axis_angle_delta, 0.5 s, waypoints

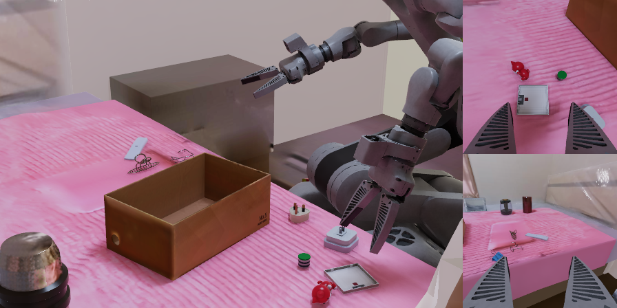R 341 -272 162, 93 -3 -37, -2 -100 3, 119. L 372 554 93, 42 3 -91, 7 -100 1, 110. Camera 1016 1764 833, -27 -88 -38, -96 29 0

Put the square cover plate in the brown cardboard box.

left position: 0.3 1.2 -1.1; rotation: 0.14 0.98 0.17 1.6
